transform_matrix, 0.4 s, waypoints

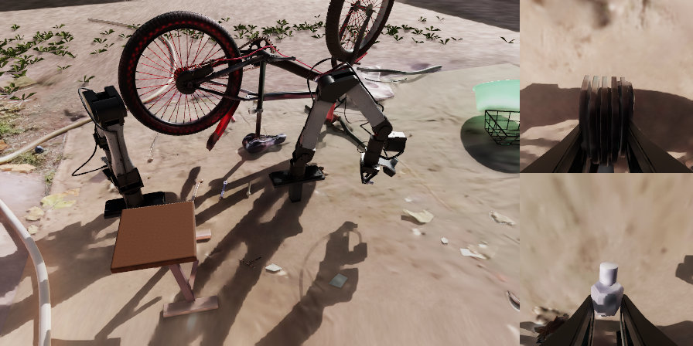R -77 -573 114, 2 7 -100, -88 47 2, 26. L 164 369 89, -1 3 -100, 42 -91 -3, 36. Camera -1000 119 951, 77 -21 -60, -27 -96 0
right matrix: -0.468 -0.884 0.016 -0.077 -0.881 0.468 0.073 -0.573 -0.072 0.020 -0.997 0.114; gripper: 0.026
left matrix: 0.906 0.424 -0.007 0.164 0.424 -0.905 0.029 0.369 0.006 -0.030 -1.000 0.089; gripper: 0.036

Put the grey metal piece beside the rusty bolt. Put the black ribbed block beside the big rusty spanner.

right matrix: -0.039 -0.999 0.005 0.054 -0.999 0.039 0.026 -0.483 -0.027 -0.004 -1.000 0.124; gripper: 0.000
left matrix: 0.999 0.046 0.000 0.153 0.046 -0.999 -0.005 0.256 -0.001 0.005 -1.000 0.089; gripper: 0.000
